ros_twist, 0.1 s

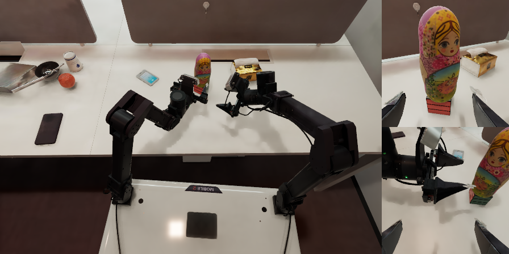R 374 -64 171, 33 81 -49, 93 -37 1, 87. L 472 52 130, 93 -36 -9, -37 -93 0, 87. Camera -187 45 866, 51 2 -86, 6 -100 1

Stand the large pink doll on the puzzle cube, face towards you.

right_twist: {linear: {x: 0.000, y: 0.000, z: 0.000}, angular: {x: 0.00, y: 0.00, z: 0.00}}
right_gripper: {position: 0.088}
left_twist: {linear: {x: -0.005, y: 0.001, z: 0.002}, angular: {x: 0.00, y: 0.00, z: 0.00}}
left_gripper: {position: 0.088}
